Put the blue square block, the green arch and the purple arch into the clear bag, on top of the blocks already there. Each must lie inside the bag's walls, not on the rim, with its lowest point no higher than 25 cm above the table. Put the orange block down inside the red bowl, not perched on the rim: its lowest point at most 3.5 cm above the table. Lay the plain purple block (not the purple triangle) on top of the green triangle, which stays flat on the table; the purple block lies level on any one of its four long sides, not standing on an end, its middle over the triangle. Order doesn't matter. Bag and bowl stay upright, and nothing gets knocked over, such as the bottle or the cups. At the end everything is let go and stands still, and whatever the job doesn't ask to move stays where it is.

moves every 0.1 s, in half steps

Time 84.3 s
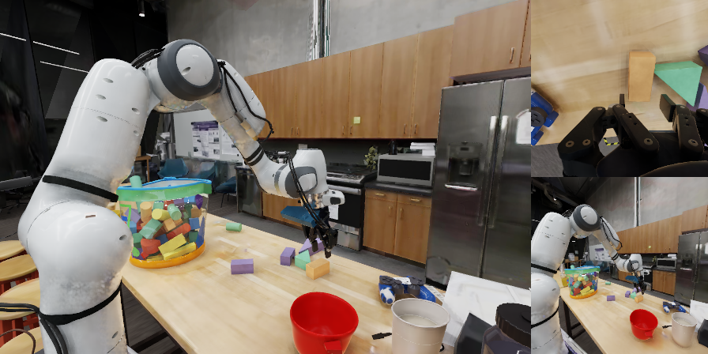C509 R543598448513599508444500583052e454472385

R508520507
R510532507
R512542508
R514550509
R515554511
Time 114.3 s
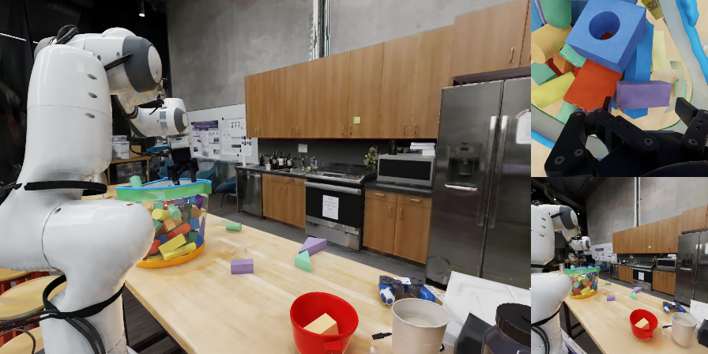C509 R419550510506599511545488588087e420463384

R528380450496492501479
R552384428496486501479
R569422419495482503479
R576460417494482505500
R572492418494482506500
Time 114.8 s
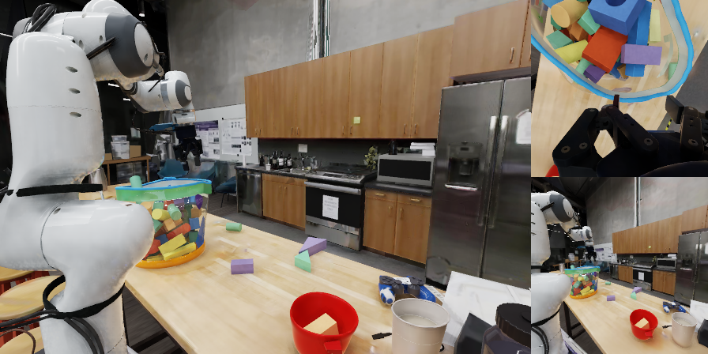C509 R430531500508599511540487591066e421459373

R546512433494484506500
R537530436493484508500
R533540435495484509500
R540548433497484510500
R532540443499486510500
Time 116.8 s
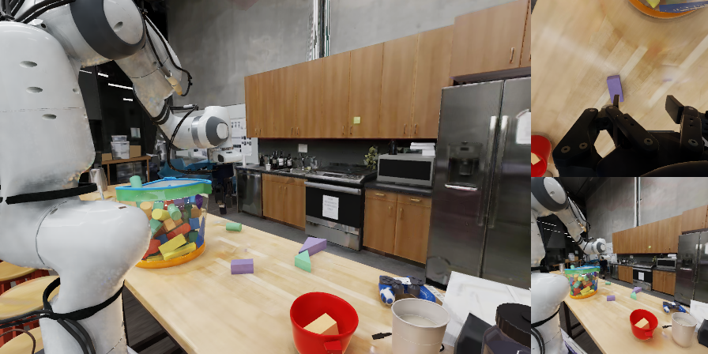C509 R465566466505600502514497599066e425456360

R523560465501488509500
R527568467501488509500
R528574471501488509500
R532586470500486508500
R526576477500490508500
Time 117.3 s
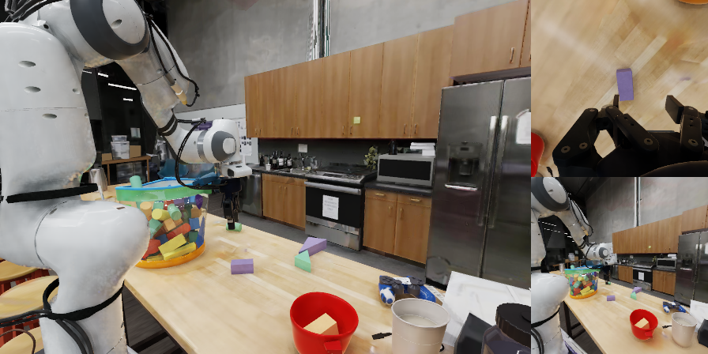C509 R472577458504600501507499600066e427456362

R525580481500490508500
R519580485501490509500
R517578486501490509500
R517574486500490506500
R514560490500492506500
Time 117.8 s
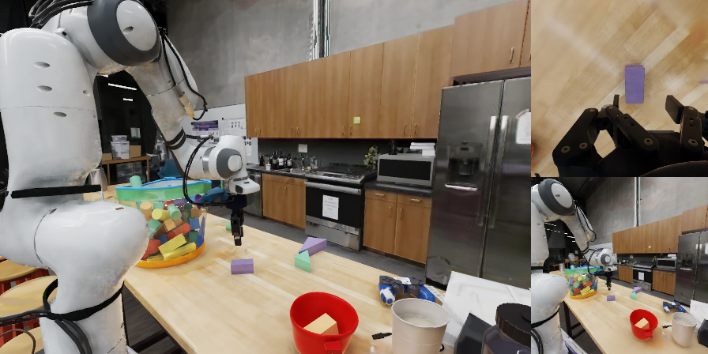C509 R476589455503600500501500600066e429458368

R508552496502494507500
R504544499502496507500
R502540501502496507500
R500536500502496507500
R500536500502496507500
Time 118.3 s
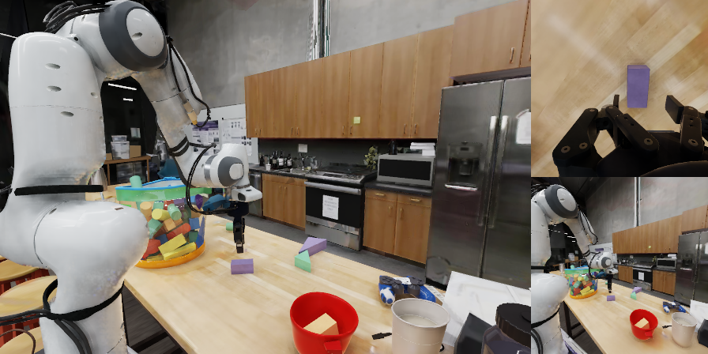C509 R477595454503600499498501600066e431459372

R500534500502496507500
R501536498502498507500
R501532498502498507500
R500526500503498505500
R500520500503498505500
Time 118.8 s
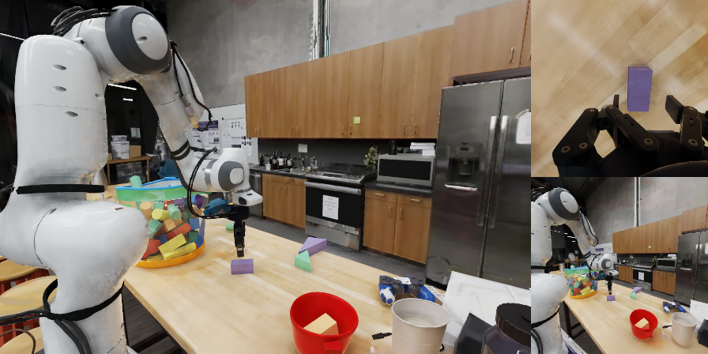C509 R477598454503600499497502600066e431460374

R500516500503500505500
R500514500503500505500
R500514500503500505500
R500514500503500505500
R498512499
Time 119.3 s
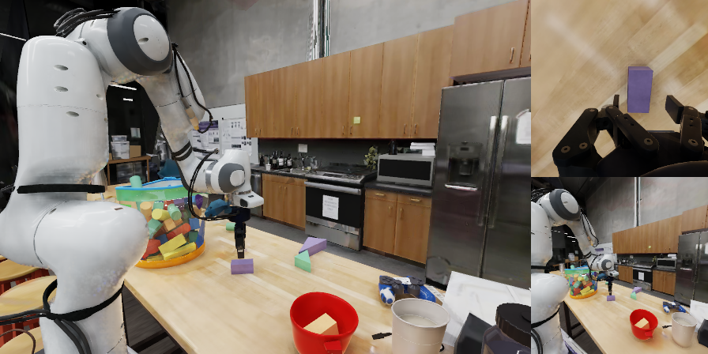C509 R477599454501600500497500600066e432460375

R498506499
hold
R497498501
R497496501
hold
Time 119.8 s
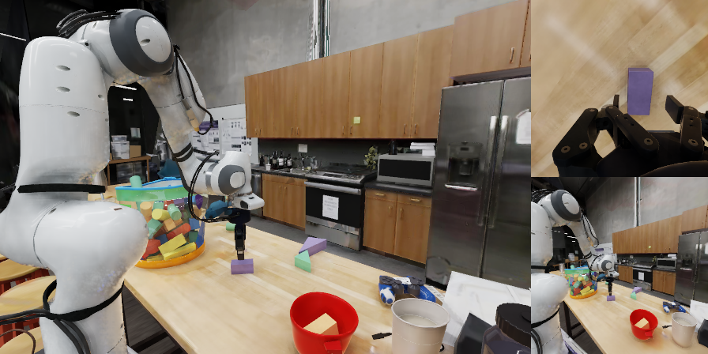C509 R477600454500600500497500600066e432461376

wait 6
R503510503
R505524506503500499500
R505536506
R503548503
R502558501
R502564501
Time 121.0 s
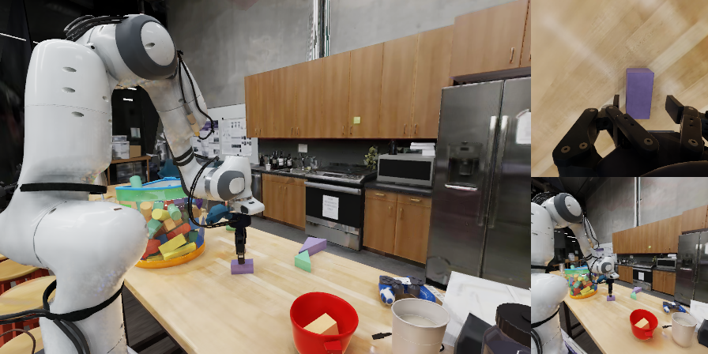C509 R477605455501600502497498600066e433462379

R499562496
R498558493496500501500
R498542493
R499526497
R500514500
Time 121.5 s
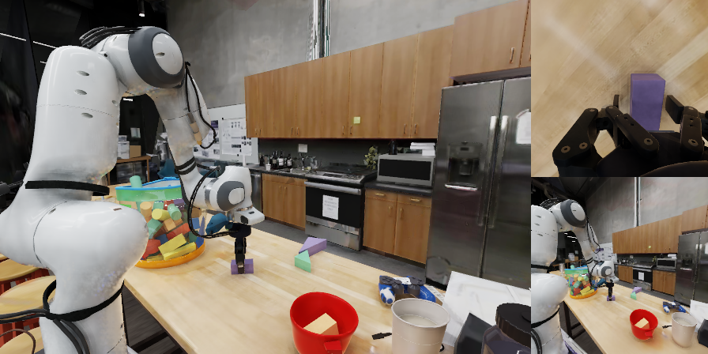C509 R476612454500600500497500600066e435464384

R501510503
R501508503500500500460
R501506503500500500460
R501506503500498500460
R501506503500498500460
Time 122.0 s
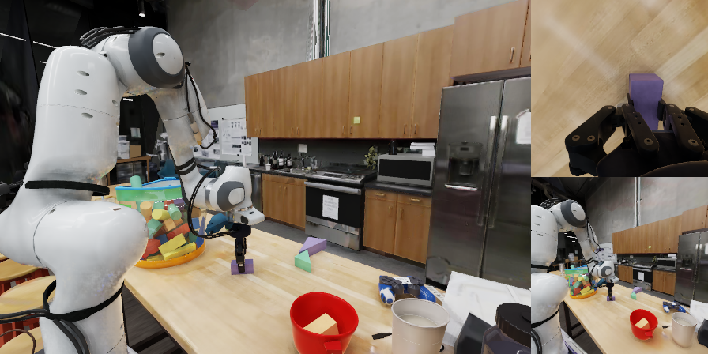C509 R476612454500600501497499600032e435464384

R502506501498500499468
R502506501498500499468
R502494501498500499468
R502480501
R520450504
R537420507497498501490
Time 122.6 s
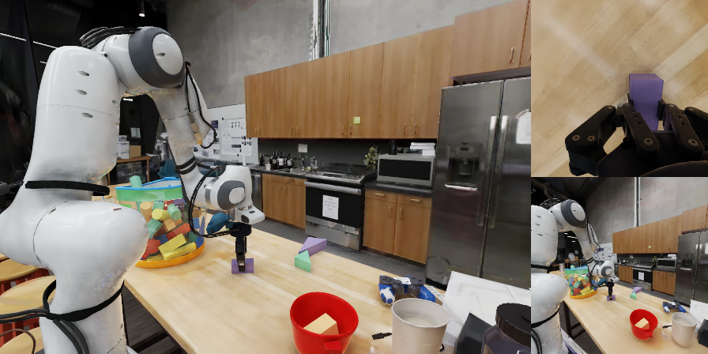C509 R477610455500600501497499600032e435464383

R563414507497490501490
R582418505498484499490
R594434502498482499490
R572456497496484499490
R571464501496484499490
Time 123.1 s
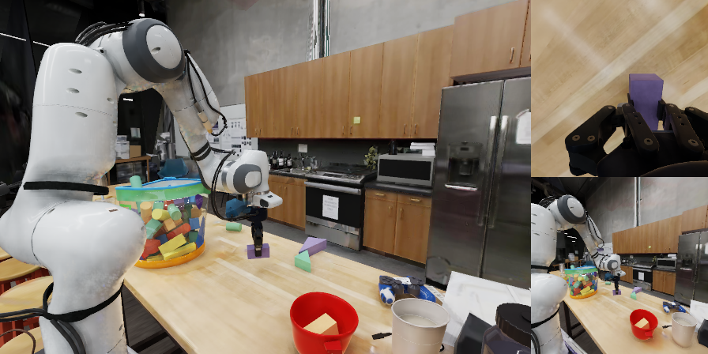C509 R491599457500600502489498599032e437463380

R574470506494482498490
R587472510494480498490
R575480509494484500490
R579476510494484500490
R580470512494484500490
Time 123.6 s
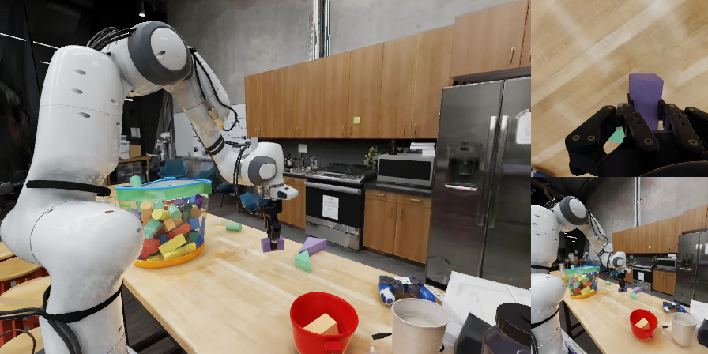C509 R504594458500600502478498598032e440464381

R585462516494482500490
R569466513496486501490
R583448515496482501490
R596430515496476501490
R600418516496472501490
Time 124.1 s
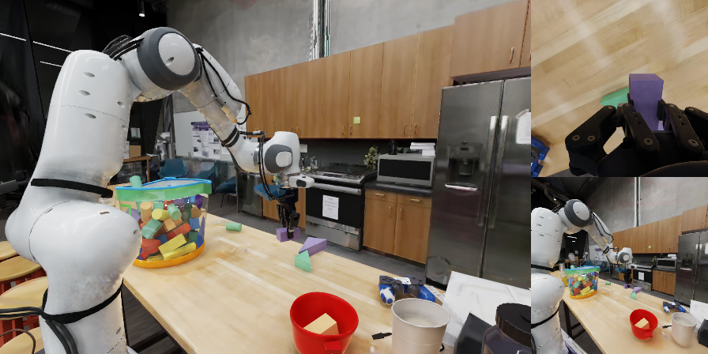C509 R519585461500600502465498594032e444467383

R595412517496470501490
R565440512496480501490
R535468509496490501490
R515492507494496500490
R503502503493498502490
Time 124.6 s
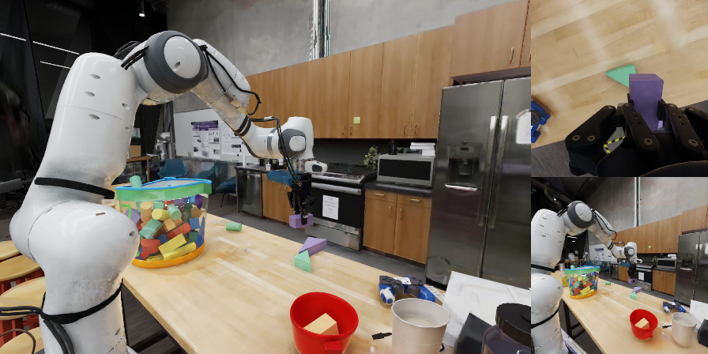C509 R528576463501600502456498590032e447468384

hold
R504496501
R504494501
R504494499
R503496497
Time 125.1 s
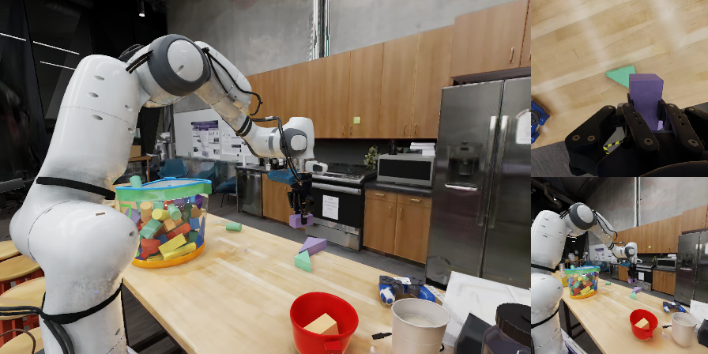C509 R529576463499600500455499589032e448469386

R503498497
R501500496
R501502496
R501502496
hold
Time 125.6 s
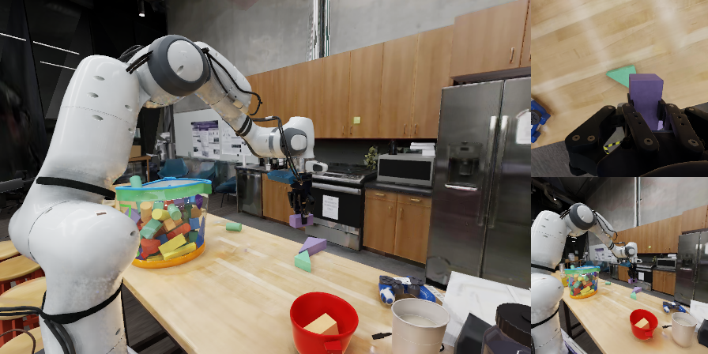C509 R529576463499600500455500589032e448469386

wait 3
R501528490
R503558482
R503572476
R505588478
R503586484
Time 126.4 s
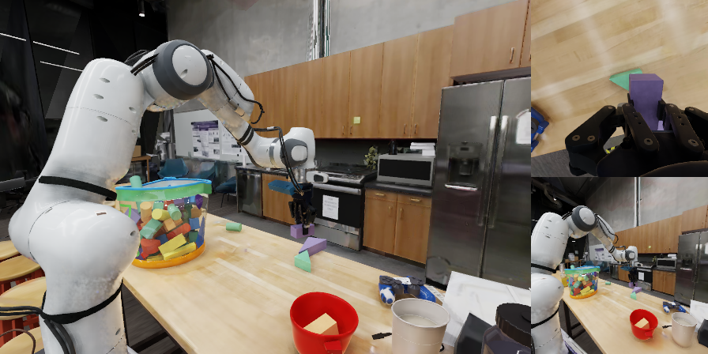C509 R529586460500600498456502590032e449471388

R502578488
R500564492
R499546496506500500490
R499536497508500500490
R498528499508500500490
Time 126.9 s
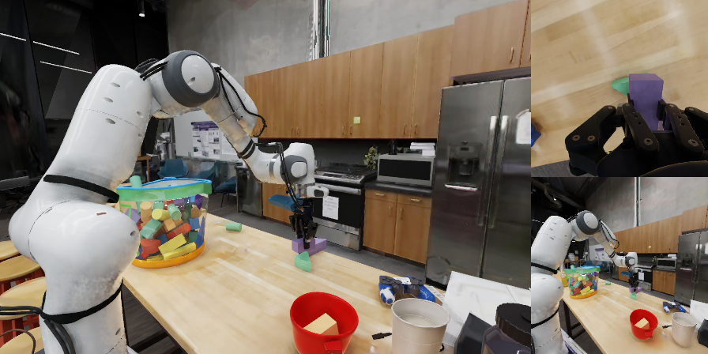C509 R530597459501600496455504589032e451474392

R496526501508500502490
R495524503508500502490
R495524503508502502490
R494524505510502503490
R494526505510502503490
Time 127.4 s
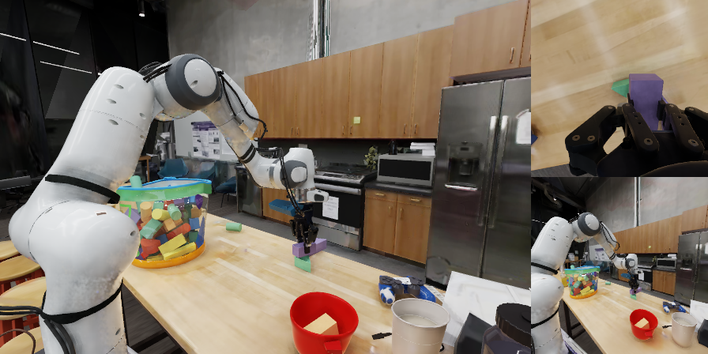C509 R530600458502600496455504589032e452476393

R492522504510502503490
R492516504509502505490
R492508506509502505490
R492504506509502505490
R491502508510502503490
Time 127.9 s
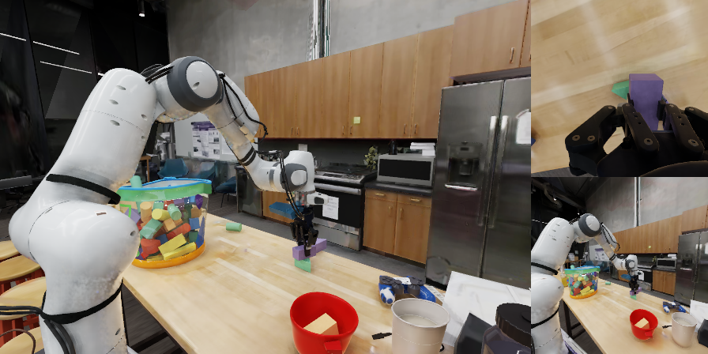C509 R530602458502600496455504589032e453476393

R491502508510502503490
R492502504510502503490
R494502500505502504490
R495498496
R496496499
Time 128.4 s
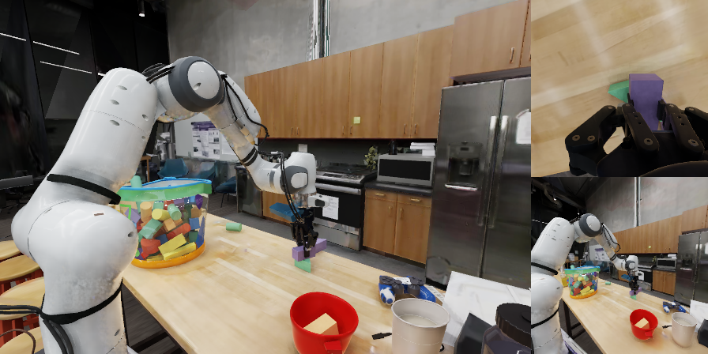C509 R530603459500600500456500590032e453476393

R496494501
R496494501
R496494499
R496494499
R497496497
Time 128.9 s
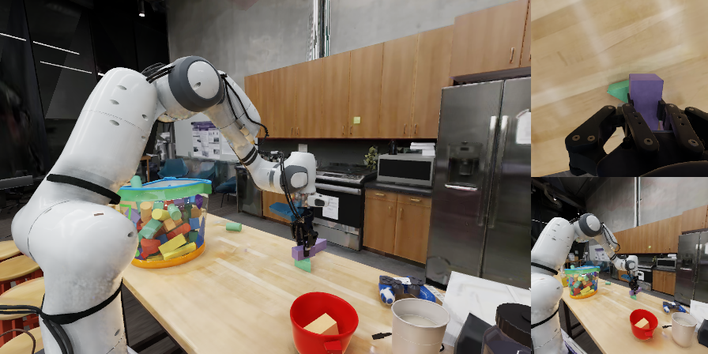C509 R530603459500600500456500590032e453476393

R497496497
R497498497
hold
hold
hold
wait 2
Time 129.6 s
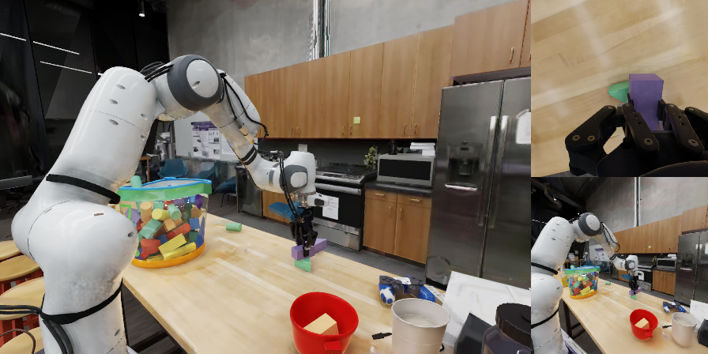C509 R529603459500600500456500590032e453476392

R500500500500500500528
R500498500500500500528
R500498500500500500528
R500498500500500500520
R500482500500500500507
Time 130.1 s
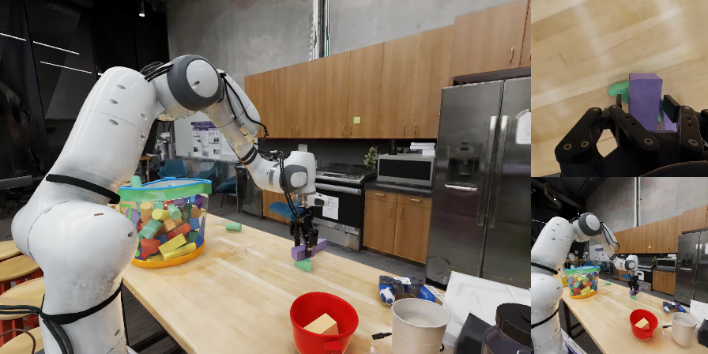C509 R529602459500600500456500590060e453475392

R500464500
R499424497
R499388497
R495360490499500497528
R493346483497498497528
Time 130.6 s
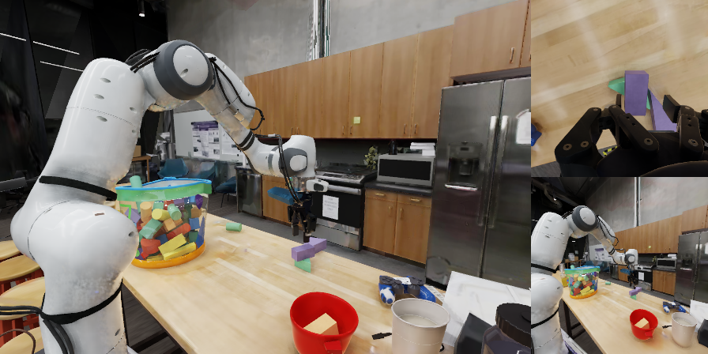C509 R527587459498600502456497590067e449470386

R491366476495498494527
R492390472494500494514
R501438477494502494500
R508476481492502493500
R513502485492502493500
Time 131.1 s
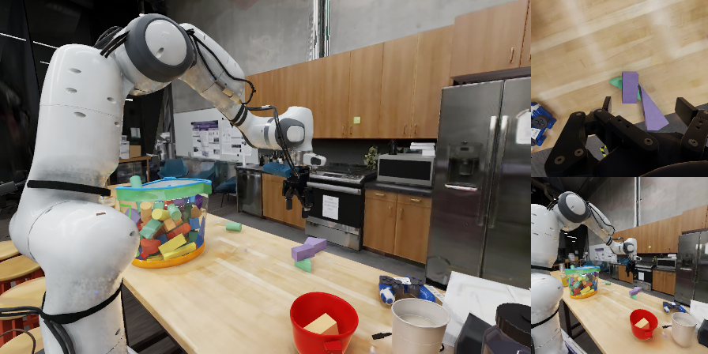C509 R524569457496600504454495589087e443464378

R514512488492502493500
R516510490492502491500
R517508493492502491500
R516504497494504492500
R513504500497502495500
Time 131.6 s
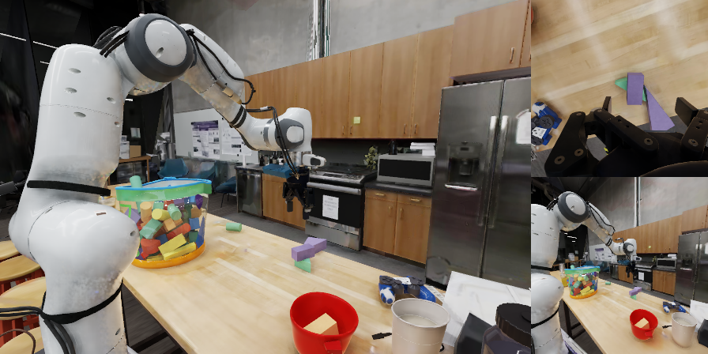C509 R525569455499600500455499589087e443464378

R511504504
R510504503
R508504502
R505504504
R503504503
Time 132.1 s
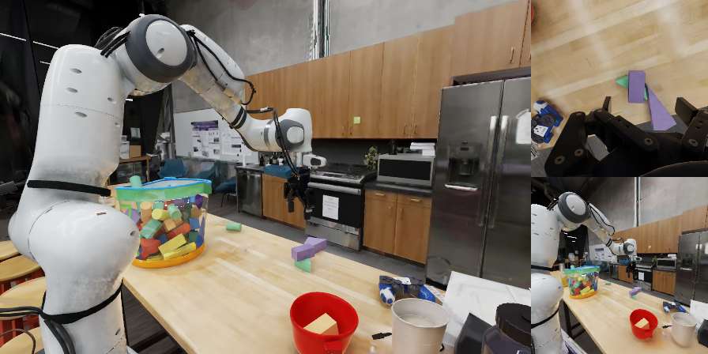C509 R526570455500600500455500589087e443464378

R503502503
hold
R501498503
R501496503
R501496503
hold
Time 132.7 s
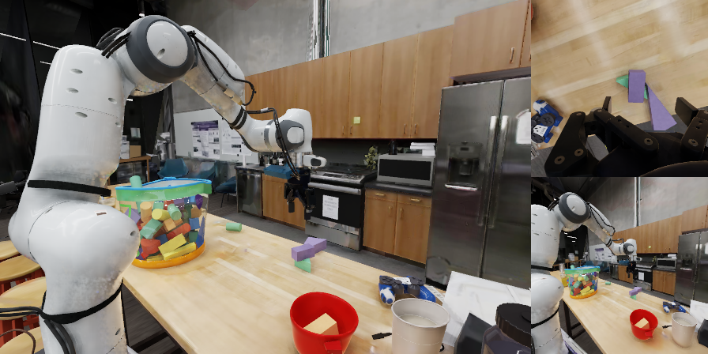C509 R526570455500600500455500589087e443464378

hold
hold
hold
hold
hold
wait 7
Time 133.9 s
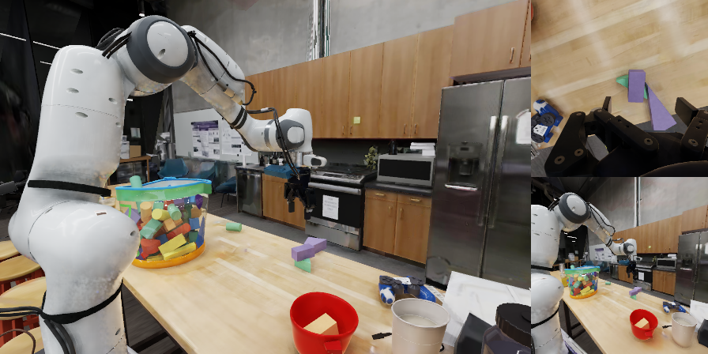C509 R526570455500600500455500589087e444464379

hold
hold
hold
hold
hold
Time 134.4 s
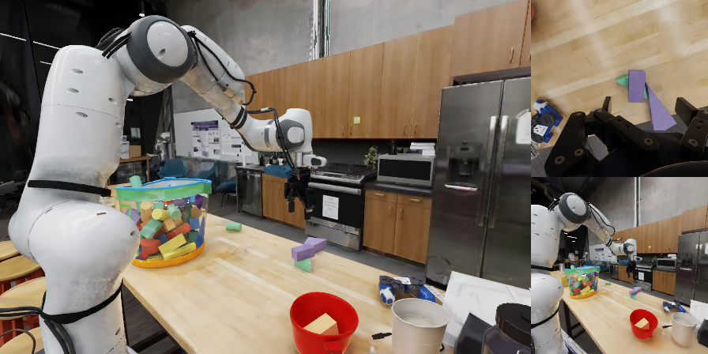C509 R526570455500600500455500589087e444464379

done
